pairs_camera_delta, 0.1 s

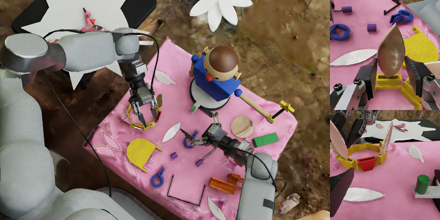R 86 30 1225, -74 -53 41, 64 -74 20, 100. L -53 46 1220, 25 86 44, -88 40 -28, 36. Camera 1275, 0 -26 -97

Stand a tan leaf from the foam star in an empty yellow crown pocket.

R: position x=+0 y=+0 z=+0 | L: position x=-2 y=+0 z=+6 rotation rx=-0.1 ry=+0.4 rz=+0.0 grip=-36
